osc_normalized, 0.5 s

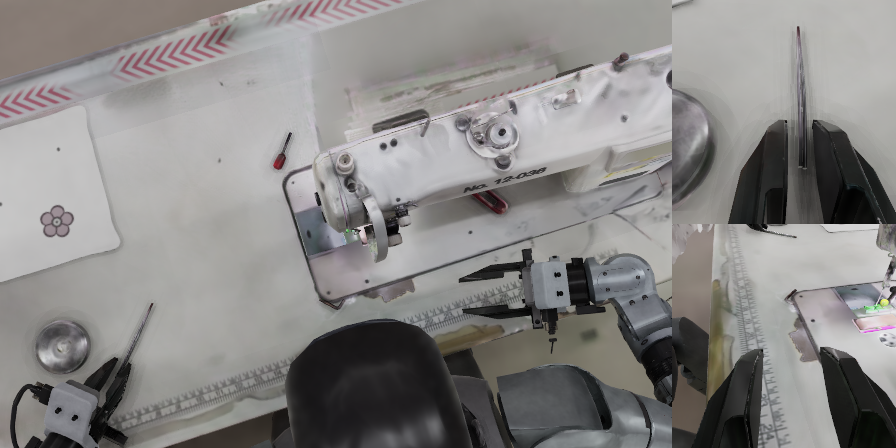R 117 -145 70, 18 95 -26, 98 -18 0, 30. L 148 295 11, 65 -56 -51, -65 -76 1, 13. Camera 111 23 901, 16 -4 -99, -27 -96 0

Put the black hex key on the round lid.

[0.000, 0.000, 0.000, 0.000, 0.000, 0.000, 0.27, -0.002, -0.005, 0.124, -0.002, -0.001, 0.002, 0.16]
